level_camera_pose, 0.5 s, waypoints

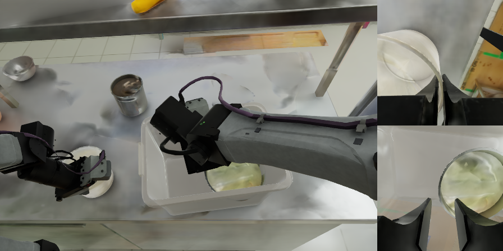R -2 534 265, -3 87 49, 98 -8 20, 33. L -330 616 231, 37 92 11, 21 4 -98, 5. Camera 700, -6 82 57, 100 8 0
R499633316497587549598492520033 L417654308537592511521504402005

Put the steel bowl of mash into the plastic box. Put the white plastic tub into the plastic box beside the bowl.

R506614316496587549598493519034 L417651310536592513521506402000
